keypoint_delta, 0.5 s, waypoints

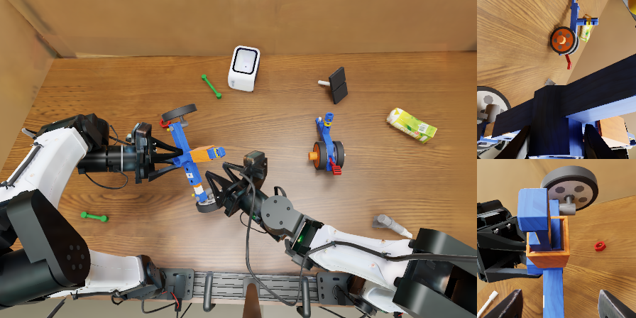R -71 545 197, -73 8 68, 60 54 59, 52. L -173 554 234, 89 42 16, 33 -85 41, 33. Camera 748, -4 92 38, 100 5 0

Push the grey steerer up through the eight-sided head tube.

R519484486503482504508488510 L500499501493518491507482508
